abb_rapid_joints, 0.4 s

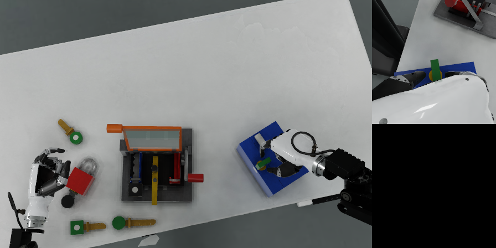R joints 42 -68 6 108 -84 -5 -7, 318 -227 117, -11 56 -82, 98 18 0, 29, tips -19 116 201, -19 170 220, -32 110 174, -53 115 167, -72 125 156. L joints -8 19 -63 -54 43 -20 -31, 436 247 185, 39 -78 49, 92 31 -24, 26, tips 30 114 190, 33 177 200, 39 126 148, 60 131 142, 81 134 135. Camera 170 16 1276, 25 -6 -97, -24 -97 0
T_ROB_R: MoveAbsJ [42.1,-67.9,5.7,108.2,-83.8,-5.5,-7.3], vmax, fine, tool0;
T_ROB_R: g_MoveTo 29.2;
T_ROB_R: Set_thumb [-18.9,116.0,200.8];
T_ROB_R: Set_index [-19.3,170.3,219.9];
T_ROB_R: Set_middle [-31.6,109.6,174.0];
T_ROB_R: Set_ring [-52.8,115.0,166.8];
T_ROB_R: Set_little [-72.0,124.9,156.4];
T_ROB_L: MoveAbsJ [-7.8,19.2,-62.8,-54.2,43.2,-19.5,-31.3], vmax, fine, tool0;
T_ROB_L: g_MoveTo 26.5;
T_ROB_L: Set_thumb [29.8,114.2,189.5];
T_ROB_L: Set_index [32.7,176.8,200.1];
T_ROB_L: Set_middle [38.6,125.9,148.2];
T_ROB_L: Set_ring [60.3,130.7,141.9];
T_ROB_L: Set_little [81.5,134.4,135.2];

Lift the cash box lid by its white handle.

T_ROB_R: MoveAbsJ [50.1,-70.5,9.6,101.3,-82.9,7.0,2.0], vmax, fine, tool0;
T_ROB_R: g_MoveTo 35.6;
T_ROB_R: Set_thumb [-18.9,116.4,200.7];
T_ROB_L: g_MoveTo 30.7;
T_ROB_L: Set_thumb [29.9,114.3,189.5];
T_ROB_L: Set_index [32.8,176.0,200.1];
